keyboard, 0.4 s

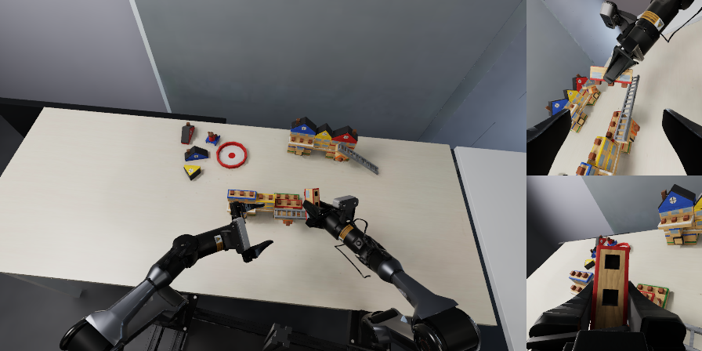R 167 830 402, -57 26 78, 76 52 38, 31. L 20 793 320, 87 26 43, 24 53 -81, 97. Camera 1056, 2 86 51, 100 -3 0

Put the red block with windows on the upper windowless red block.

R> a31 r9 s23 k1 q7 j6 x11 L> r1
